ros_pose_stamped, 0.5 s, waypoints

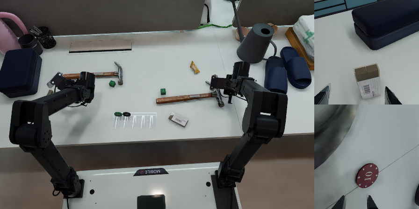R 426 -413 41, 54 -14 -83, 80 -21 56, 24. L 390 400 118, 30 90 -30, 92 -36 -14, 58. Camera -108 -36 842, 49 -1 -87, -6 -100 -2
right_pose: {position: {x: 0.4262, y: -0.4130, z: 0.0405}, orientation: {x: 0.756, y: 0.585, z: 0.180, w: 0.232}}
right_gripper: {position: 0.0240}
left_pose: {position: {x: 0.3897, y: 0.3996, z: 0.1176}, orientation: {x: -0.688, y: -0.421, z: -0.454, w: 0.379}}
left_gripper: {position: 0.0578}

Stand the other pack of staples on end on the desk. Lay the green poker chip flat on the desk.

right_pose: {position: {x: 0.3868, y: -0.3587, z: 0.0763}, orientation: {x: 0.789, y: 0.566, z: 0.160, w: 0.180}}
right_gripper: {position: 0.0324}
left_pose: {position: {x: 0.3567, y: 0.3183, z: 0.1093}, orientation: {x: -0.856, y: -0.036, z: -0.405, w: 0.318}}
left_gripper: {position: 0.0463}
